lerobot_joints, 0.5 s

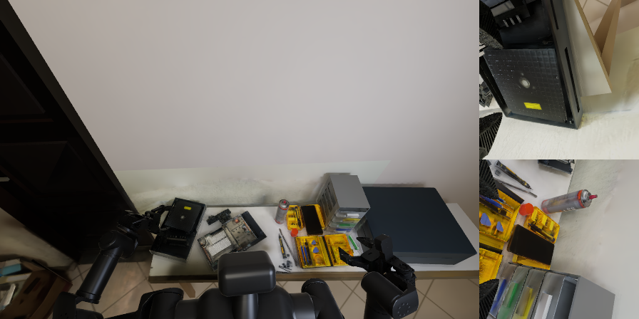R joints 23 -24 -71 -151 5 75 96, 267 -446 205, 76 30 -58, 37 -93 -1, 95. L joints 6 70 10 -111 177 9 62, 463 324 100, 43 -46 -78, 79 -22 57, 79. Camera -99 23 1156, 67 -4 -74, -5 -100 0
{"right_j1.pos": 22.6, "right_j2.pos": -24.0, "right_j3.pos": -70.8, "right_j4.pos": -151.1, "right_j5.pos": 5.4, "right_j6.pos": 75.2, "right_j7.pos": 96.1, "right_grip.pos": 100, "left_j1.pos": 6.3, "left_j2.pos": 69.9, "left_j3.pos": 10.3, "left_j4.pos": -110.9, "left_j5.pos": 176.9, "left_j6.pos": 8.6, "left_j7.pos": 62.1, "left_grip.pos": 84}

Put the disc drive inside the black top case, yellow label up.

{"right_j1.pos": 22.6, "right_j2.pos": -24.0, "right_j3.pos": -70.8, "right_j4.pos": -151.1, "right_j5.pos": 5.4, "right_j6.pos": 75.2, "right_j7.pos": 96.1, "right_grip.pos": 100, "left_j1.pos": 5.0, "left_j2.pos": 68.8, "left_j3.pos": 13.1, "left_j4.pos": -112.2, "left_j5.pos": 177.6, "left_j6.pos": 7.3, "left_j7.pos": 66.0, "left_grip.pos": 85}
